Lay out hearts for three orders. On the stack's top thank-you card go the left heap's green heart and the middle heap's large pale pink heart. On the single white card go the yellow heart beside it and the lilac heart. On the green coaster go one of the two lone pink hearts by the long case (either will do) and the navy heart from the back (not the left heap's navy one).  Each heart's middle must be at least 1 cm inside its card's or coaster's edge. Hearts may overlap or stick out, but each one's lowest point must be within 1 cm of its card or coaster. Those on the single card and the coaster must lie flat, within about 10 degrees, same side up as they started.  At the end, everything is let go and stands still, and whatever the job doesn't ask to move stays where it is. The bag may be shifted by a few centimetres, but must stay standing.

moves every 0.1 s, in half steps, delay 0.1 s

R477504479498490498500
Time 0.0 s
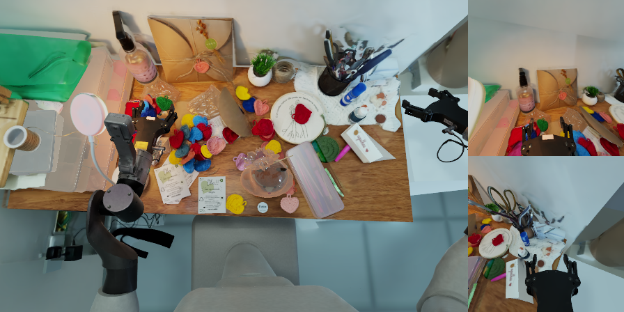C578 R616660321468558575592499540071e604646203 L451662319512529595599501487071e439652177

R456510460496480494500
R446514449494476492500
R445514447492476492500e539470446
R445514447492474492500e547460444
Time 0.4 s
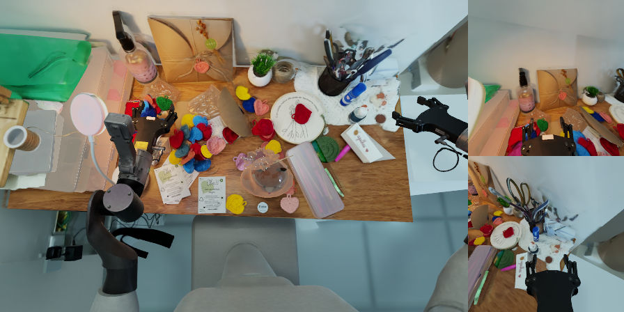C578 R607661314460560569586497551071e605645198 L451662319512529595599501487071e439652177

R449520443493474488500
R447520445492474490494
R443516445492474492494e532462462
R447514447494476492495e540454462
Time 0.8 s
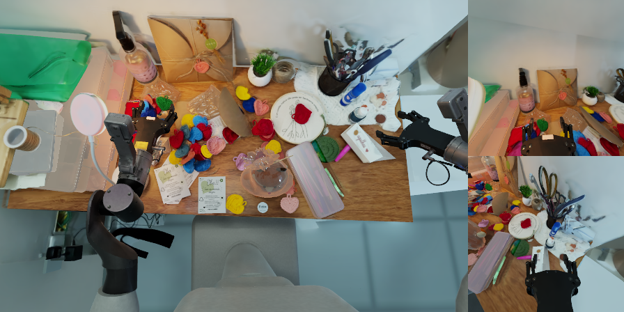C578 R595663303452566558574495567066e612638188 L451662319512529595599501487071e439652177

R447518443492474490500
R445518443492474492500
R445516447492474492500
R445516447494476492500e535454482
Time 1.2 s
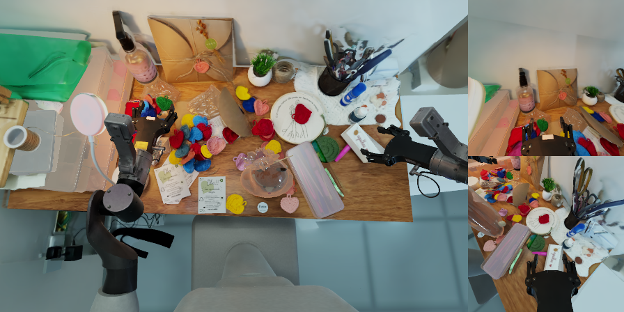C578 R586666293447570547562494578065e617632183 L451662319512529595599501487071e439652177

R445514447494474492500e541446484
R447518441492474490500
R445516443492474492494
R443514445492474492494e528460503
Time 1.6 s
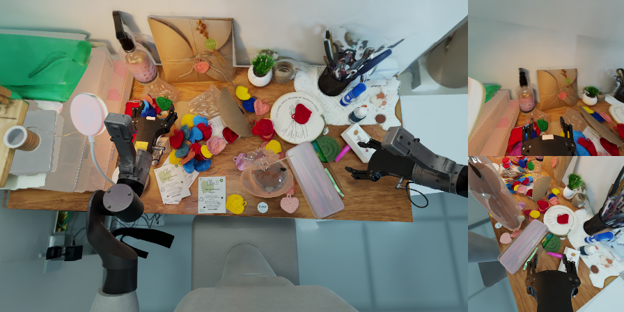C578 R575668283444575536548494588064e623624181 L451662319512529595599501487071e439652177

R445514447494474492495e532456510
R445514443494474492500
R445514443492474492500
R445512445492474492500
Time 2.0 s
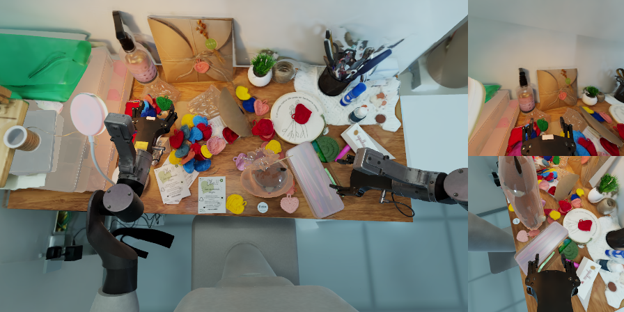C578 R564671273443579523532496595059e628618183 L451662319512529595599501487071e439652177

R444512449494474492500e526466533
R446510451496474492500e526466539
R454510454496478492500
R468506468496484496500
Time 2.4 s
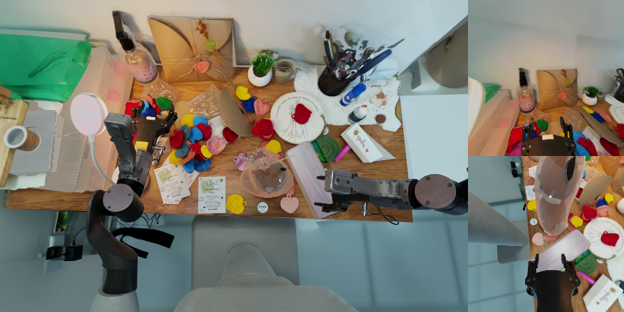C578 R552674262446584508513499599059e632613190 L451662319512529595599501487071e439652177

R475512483498490496495
R478520491498494494495
R478520493498496494500
R482514495500496496500
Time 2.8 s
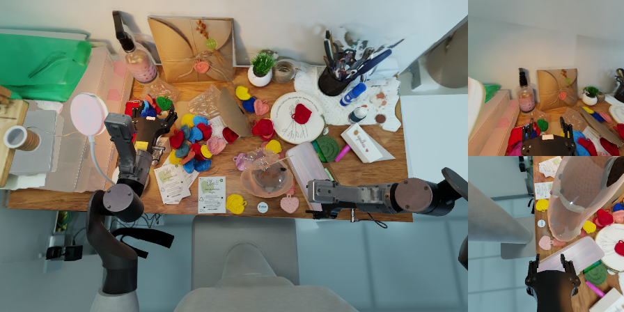C578 R548677259449586504508500600055e632614194 L451662319512529595599501487071e439652177

R484512497500496498500
R486510497
R488508497500498498500
R490508498e499502514
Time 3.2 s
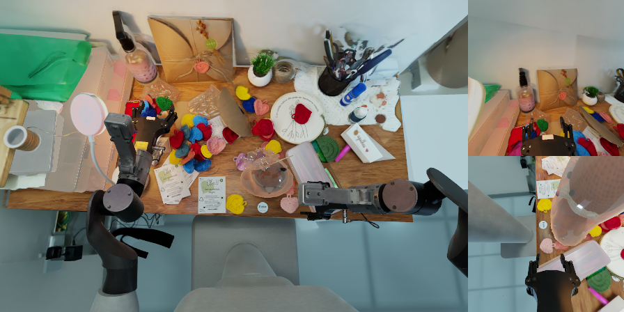C578 R546680258450587503506500600055e631616197 L451662319512529595599501487071e439652177

R490508496500498498500e499502514
R492508496
R494504498
R496500500
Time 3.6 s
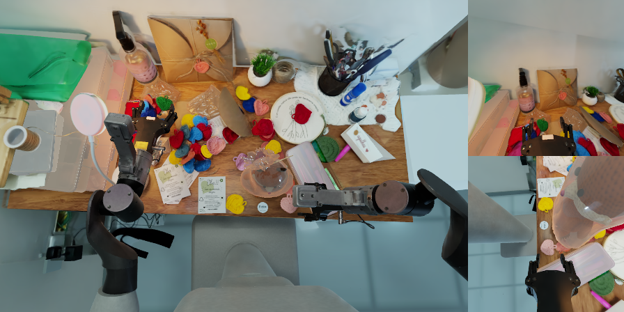C578 R544681257451587503505500600055e631617198 L451662319512529595599501487071e439652177

hold
hold
R488508497500512496500
R480514495498522494500
R478510491498516498500
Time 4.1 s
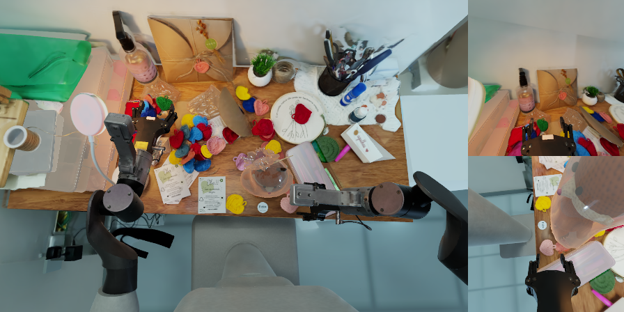C578 R543683257454589506514500599055e630619197 L451662319512529595599501487071e439652177

R484510493500514498500
R486512493498514496500
R484510491498512498500
R486506497500510498500
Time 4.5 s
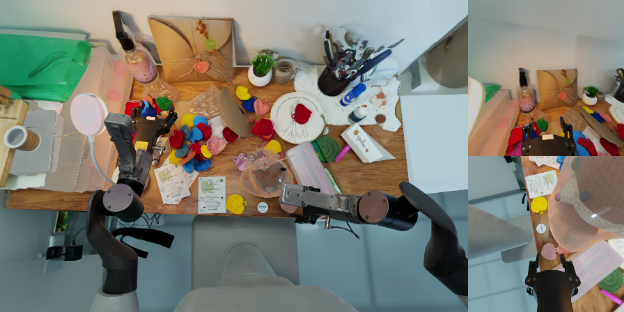C578 R541685257457590510522500597055e627623196 L451662319512529595599501487071e439652177

R492510496500506500500
R494512496
R498514498
R498510498
